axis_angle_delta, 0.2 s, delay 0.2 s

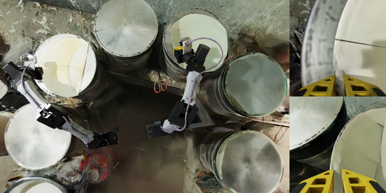R 439 -333 975, 72 37 -59, 27 -93 -25, 9. L 478 473 899, 48 -8 -88, -16 -99 1, 8. Camera 132 -79 2111, 7 -3 -100, -17 -98 2

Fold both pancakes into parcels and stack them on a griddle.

right position: 0.1 -5.2 7.3; rotation: 0.84 -0.43 -0.34 15.4; gripper: 0.0
left position: -0.2 -2.3 8.0; rotation: 0.72 -0.66 -0.20 16.5; gripper: 0.0
